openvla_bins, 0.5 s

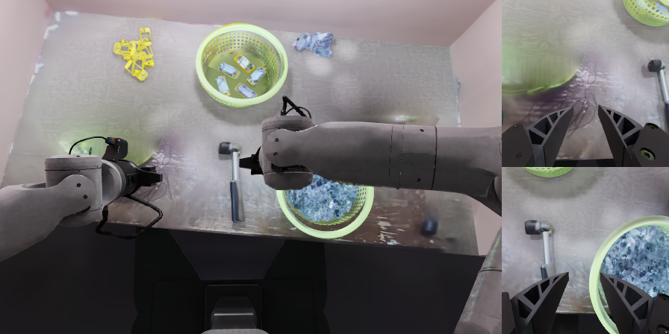R 51 9 775, -1 10 100, 100 1 1, 41. L -241 17 795, 11 -6 99, 99 -1 -11, 43. Camera 869, 4 -27 -96

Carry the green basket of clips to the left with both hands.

144 133 127 130 124 132 105 150 131 126 127 129 127 122
